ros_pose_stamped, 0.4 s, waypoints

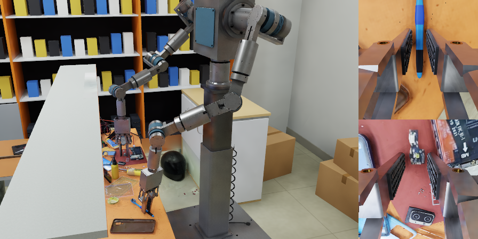R 456 -232 17, -1 0 -100, -90 44 0, 28. L 490 326 17, 8 -24 -97, -94 -35 1, 17. Base. Camera 807 1513 863, -34 -87 -34, -93 37 0
right_pose: {position: {x: 0.4564, y: -0.2324, z: 0.0169}, orientation: {x: 0.530, y: -0.848, z: -0.001, w: 0.003}}
right_gripper: {position: 0.0279}
left_pose: {position: {x: 0.4897, y: 0.3257, z: 0.0175}, orientation: {x: 0.816, y: -0.564, z: 0.102, w: 0.075}}
left_gripper: {position: 0.0172}
base: {forward: 0.0000, left: 0.0000, turn_left: 0.000}

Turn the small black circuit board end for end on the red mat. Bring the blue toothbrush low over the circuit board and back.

right_pose: {position: {x: 0.4565, y: -0.2309, z: 0.0174}, orientation: {x: 0.531, y: -0.848, z: -0.002, w: 0.004}}
right_gripper: {position: 0.0028}
left_pose: {position: {x: 0.4897, y: 0.3257, z: 0.0175}, orientation: {x: 0.816, y: -0.564, z: 0.101, w: 0.076}}
left_gripper: {position: 0.0000}
